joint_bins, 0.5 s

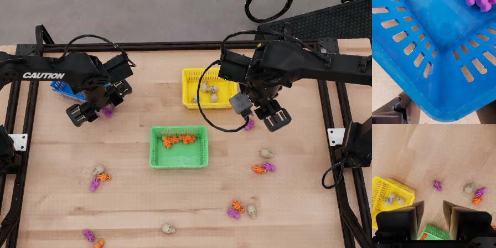R joints -21 92 72 -70 4 -47, 110 -203 138, 7 -1 -100, -89 -45 -6, 29. L joints 32 103 56 -43 0 -94, 150 209 17, 0 0 -100, 58 -81 -1, 38. Camera -271 -28 1006, 36 0 -93, -2 -100 -1

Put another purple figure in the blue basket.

128 128 128 128 128 128 97 113 132 131 126 103 113 101
